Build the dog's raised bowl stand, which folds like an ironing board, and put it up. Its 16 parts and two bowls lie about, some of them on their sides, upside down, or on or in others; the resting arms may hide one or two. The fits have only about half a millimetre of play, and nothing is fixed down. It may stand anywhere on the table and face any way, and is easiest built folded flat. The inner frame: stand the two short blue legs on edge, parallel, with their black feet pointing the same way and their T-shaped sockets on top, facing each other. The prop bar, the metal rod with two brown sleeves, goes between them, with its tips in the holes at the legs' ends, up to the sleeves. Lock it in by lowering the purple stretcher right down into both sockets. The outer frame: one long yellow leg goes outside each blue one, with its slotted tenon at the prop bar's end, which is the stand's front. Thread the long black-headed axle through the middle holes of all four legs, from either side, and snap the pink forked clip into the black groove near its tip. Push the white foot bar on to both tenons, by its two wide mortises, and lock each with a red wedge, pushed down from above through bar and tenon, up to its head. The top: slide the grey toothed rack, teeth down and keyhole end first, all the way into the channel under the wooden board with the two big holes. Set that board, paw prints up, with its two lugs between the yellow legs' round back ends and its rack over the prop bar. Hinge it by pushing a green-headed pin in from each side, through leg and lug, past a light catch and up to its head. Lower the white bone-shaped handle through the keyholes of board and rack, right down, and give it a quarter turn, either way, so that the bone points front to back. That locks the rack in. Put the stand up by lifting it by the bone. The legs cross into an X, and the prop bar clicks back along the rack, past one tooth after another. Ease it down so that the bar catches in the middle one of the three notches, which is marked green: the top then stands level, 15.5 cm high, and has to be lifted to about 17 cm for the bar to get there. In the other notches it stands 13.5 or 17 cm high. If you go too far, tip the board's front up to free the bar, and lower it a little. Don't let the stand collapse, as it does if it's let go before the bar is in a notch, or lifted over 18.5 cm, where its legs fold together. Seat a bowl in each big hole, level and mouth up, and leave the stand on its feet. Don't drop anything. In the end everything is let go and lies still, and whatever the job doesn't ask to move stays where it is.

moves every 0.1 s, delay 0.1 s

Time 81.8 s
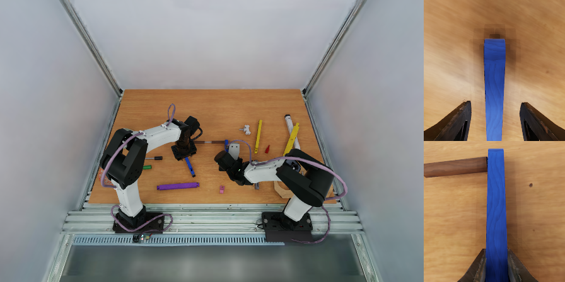C559 R519713349491571570599513499014 L469712348500600501592500540043

L499509496
L498509495
L498509495
L498508496
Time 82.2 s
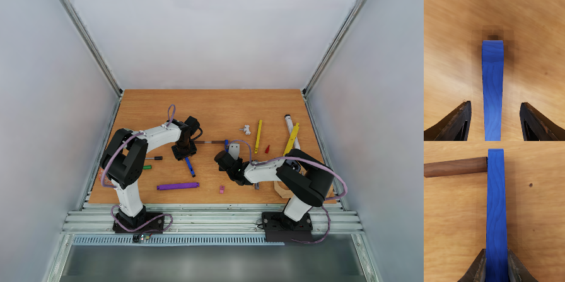C559 R519713349492571570599513499014 L469713348500600501592500540043

L500505498
hold
hold
hold
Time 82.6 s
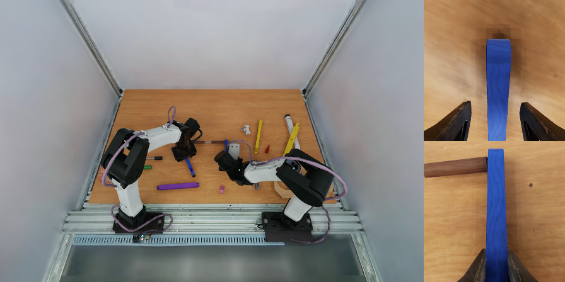C559 R519713349492571570599513499014 L469715348500600500592500540043

hold
hold
L500499499499500500460
L500499499499500500460
